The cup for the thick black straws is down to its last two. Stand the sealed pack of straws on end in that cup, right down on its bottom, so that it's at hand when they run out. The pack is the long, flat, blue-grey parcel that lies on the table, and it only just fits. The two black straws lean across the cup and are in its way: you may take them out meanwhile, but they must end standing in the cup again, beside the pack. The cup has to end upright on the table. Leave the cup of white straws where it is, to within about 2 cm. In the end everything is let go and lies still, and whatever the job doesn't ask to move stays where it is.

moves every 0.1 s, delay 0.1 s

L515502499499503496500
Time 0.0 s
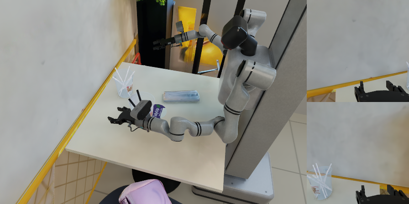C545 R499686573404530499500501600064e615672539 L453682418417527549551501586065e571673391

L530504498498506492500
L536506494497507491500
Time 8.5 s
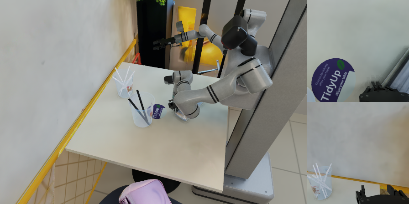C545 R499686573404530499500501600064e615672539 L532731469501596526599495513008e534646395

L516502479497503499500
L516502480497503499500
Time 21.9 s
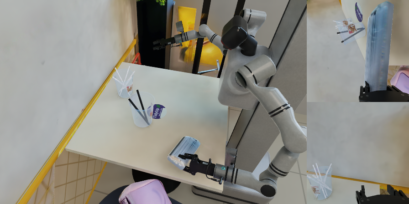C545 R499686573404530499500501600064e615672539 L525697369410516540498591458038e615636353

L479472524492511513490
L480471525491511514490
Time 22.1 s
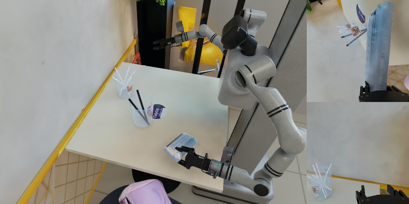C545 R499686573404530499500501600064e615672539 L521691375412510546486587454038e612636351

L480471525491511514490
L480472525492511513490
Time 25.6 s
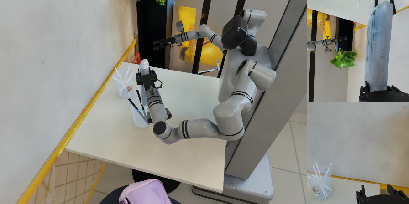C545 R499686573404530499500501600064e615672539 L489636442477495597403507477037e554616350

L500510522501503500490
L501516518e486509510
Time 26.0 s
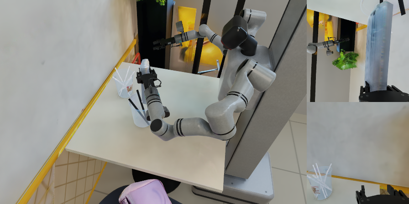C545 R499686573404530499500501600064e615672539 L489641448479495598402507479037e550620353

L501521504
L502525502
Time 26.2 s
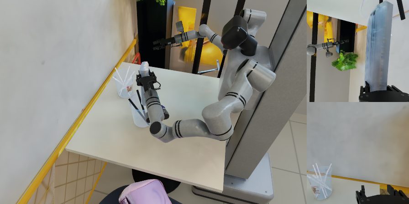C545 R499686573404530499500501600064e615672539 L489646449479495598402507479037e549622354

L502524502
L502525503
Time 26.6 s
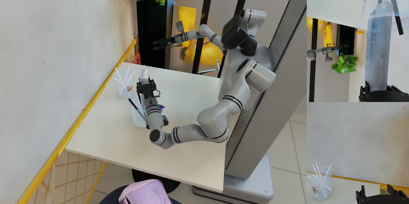C545 R499686573404530499500501600064e615672539 L488657449479495598402507479037e547630358

L500525504
L499517504501500500490
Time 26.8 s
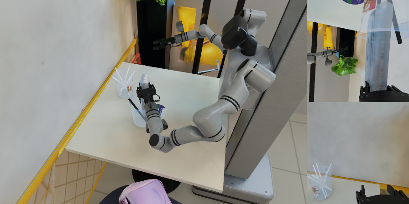C545 R499686573404530499500501600064e615672539 L488663448479495598402507479037e546633360

L498510504501498500490
L494499503501496500490
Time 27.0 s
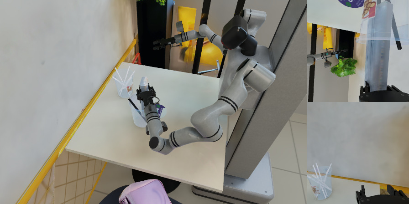C545 R499686573404530499500501600064e615672539 L488666449478495597403507478037e545636362

L490494502500494500490
L488492500500493501490
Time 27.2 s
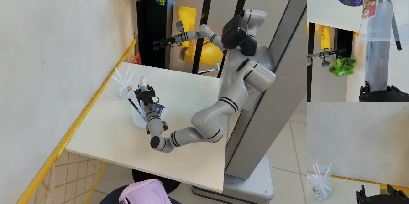C545 R499686573404530499500501600064e615672539 L486666450475495597403508475037e546636362

L488493499500492500490
L489493500500492500490
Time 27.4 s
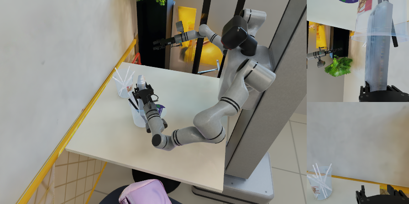C545 R499686573404530499500501600064e615672539 L484664450470495595405507470037e547635360

L489492499500493500490
L490495499500493500490
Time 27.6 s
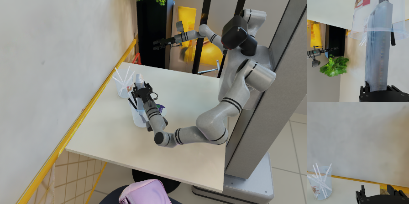C545 R499686573404530499500501600064e615672539 L482663450465494593407507465037e549634358

L492497499500494500490
L497505499500496499490
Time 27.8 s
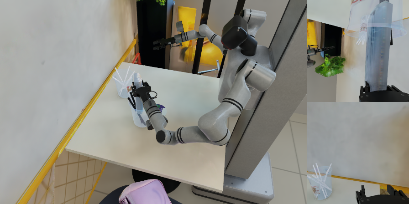C545 R499686573404530499500501600064e615672539 L480662450460494592408507461037e550634357

L501511499
L505516501
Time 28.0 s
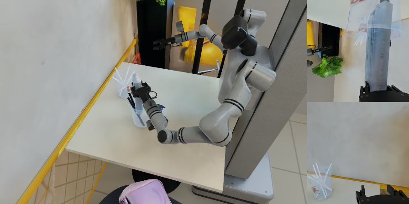C545 R499686573404530499500501600064e615672539 L479663450458495591409508458037e551635357

L507517502500499500490
L507518502
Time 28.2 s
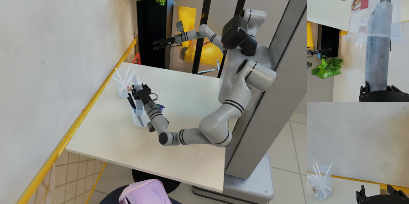C545 R499686573404530499500501600064e615672539 L480666450457495590410507458037e552637357

L507518501
L507517501
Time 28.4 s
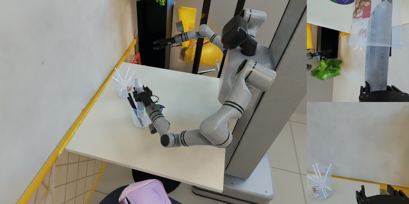C545 R499686573404530499500501600064e615672539 L481670450456495590410507457037e553639358

L507516502501500500490
L507517502
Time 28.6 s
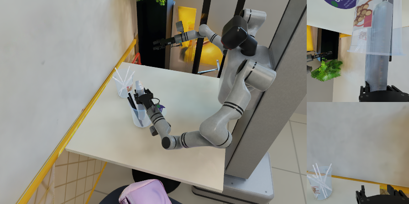C545 R499686573404530499500501600064e615672539 L482674450456495590410507457037e553642359

L507516502
L505509502
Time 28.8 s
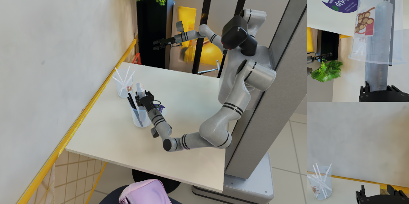C545 R499686573404530499500501600064e615672539 L483678450456495590410508456037e554644360

L503507503
L503509502
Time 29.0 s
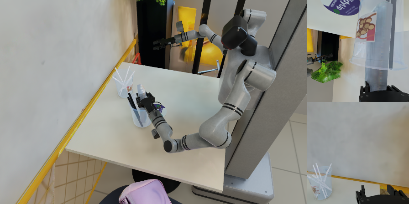C545 R499686573404530499500501600064e615672539 L484679450456495590410508456037e554646361

L503510503
L503504503
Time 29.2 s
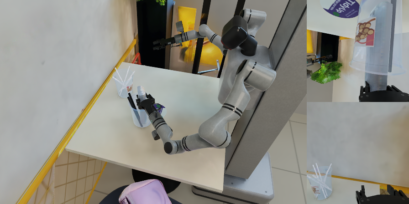C545 R499686573404530499500501600064e615672539 L484682449456496589411508456037e554647362

L502503503
L502504502
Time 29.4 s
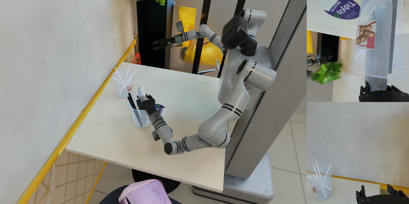C545 R499686573404530499500501600064e615672539 L484683450456495590411508456037e554648363

L502506503
L502506503
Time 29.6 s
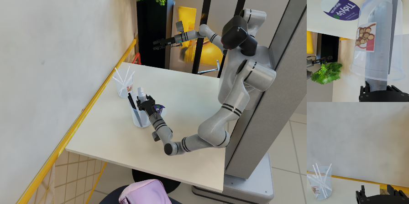C545 R499686573404530499500501600064e615672539 L484684449456495589411508456037e554649364

L502504503
L502502503
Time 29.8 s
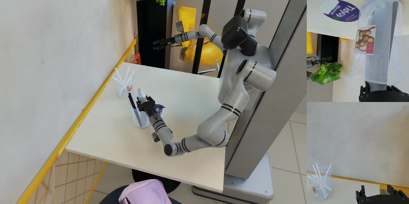C545 R499686573404530499500501600064e615672539 L484685449456495589411508456037e554650365

L502500503
L502500503
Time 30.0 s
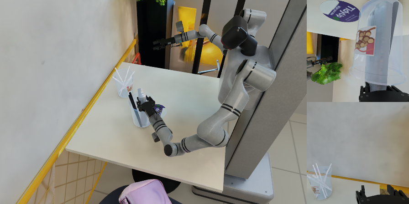C545 R499686573404530499500501600064e615672539 L484686450456495589411508456037e554650365

L502500502
L502500502
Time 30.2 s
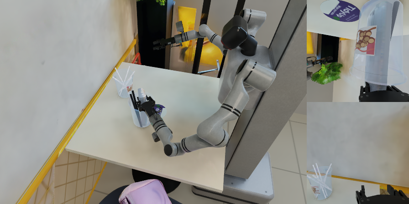C545 R499686573404530499500501600064e615672539 L484686450456495590410508456037e554650365

L501500502
hold
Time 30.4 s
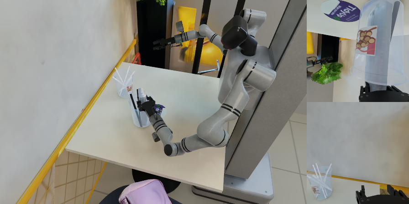C545 R499686573404530499500501600064e615672539 L484685450456495590410508457037e554650365

hold
hold
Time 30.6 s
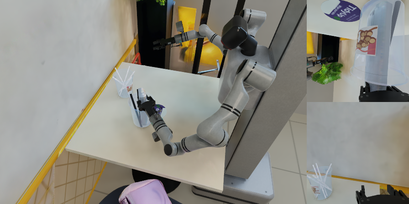C545 R499686573404530499500501600064e615672539 L485685450456495590410508457037e554650365

hold
L500500500500499501514
hold
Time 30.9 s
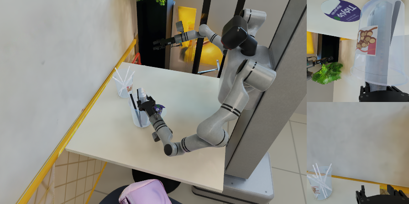C545 R499686573404530499500501600064e615672539 L485685450456495590410507457038e554650365

L500501499500499499496
L499501499500500500489
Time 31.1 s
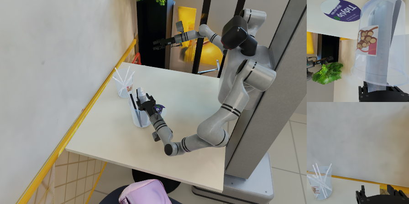C545 R499686573404530499500501600064e615672539 L485685451456494590410507456045e554650365

L499500498500500500492
hold
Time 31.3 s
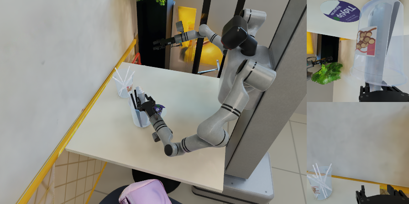C545 R499686573404530499500501600064e615672539 L484686450456495590410508456037e554650365

hold
hold
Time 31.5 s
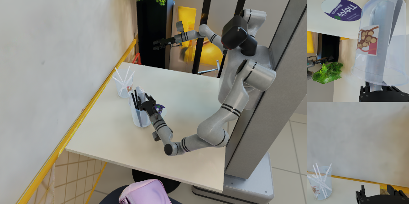C545 R499686573404530499500501600064e615672539 L485685451456494590410508457036e554650365

hold
L502499495500500500512
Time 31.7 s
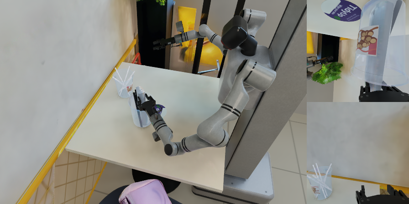C545 R499686573404530499500501600064e615672539 L485685451456494590410508456036e554650365

L504499492500500500512
L510497481500500500508
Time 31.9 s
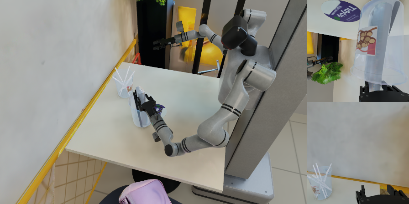C545 R499686573404530499500501600064e615672539 L485685449456495590410508456043e555650364

L515495472
L510497478
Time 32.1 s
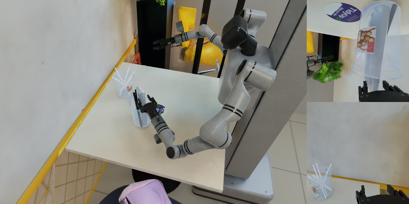C545 R499686573404530499500501600064e615672539 L487684445456494589410508456047e556649362

L510488481
L514477477
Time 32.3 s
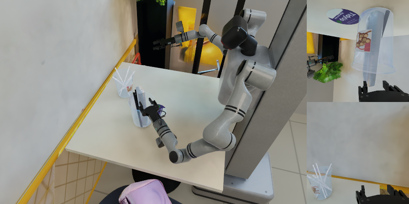C545 R499686573404530499500501600064e615672539 L489683441456495590410508456047e559646359

L511464473
L509454477
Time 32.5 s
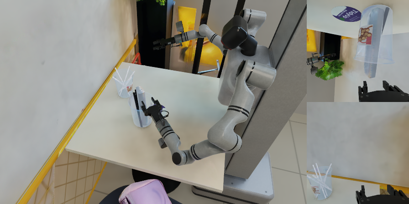C545 R499686573404530499500501600064e615672539 L493677436456494590410508457047e561641354

L504471486
L500494493
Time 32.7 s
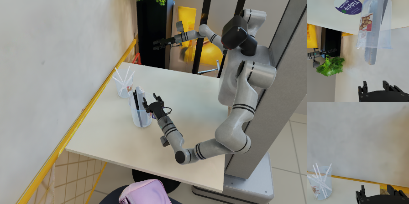C545 R499686573404530499500501600064e615672539 L494668432456494590410508457047e564634349

hold
hold
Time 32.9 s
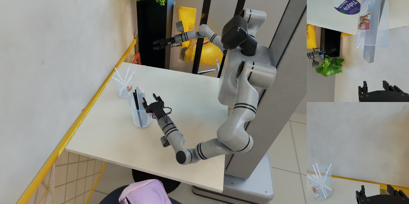C545 R499686573404530499500501600064e615672539 L494668431456495589410507456047e564633349

hold
hold
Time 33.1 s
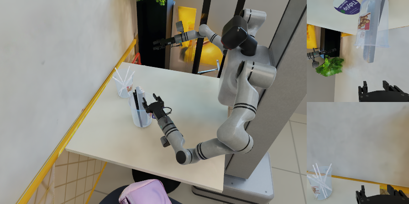C545 R499686573404530499500501600064e615672539 L494668431456495589410507456047e564633348

hold
hold
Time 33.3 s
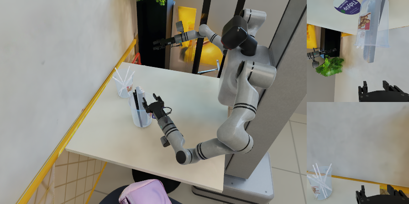C545 R499686573404530499500501600064e615672539 L494668431456494589410508456047e564633348

hold
hold
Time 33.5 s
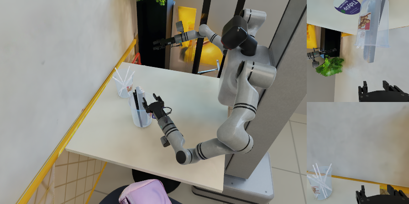C545 R499686573404530499500501600064e615672539 L494668431456494590410508456047e564633348

hold
hold
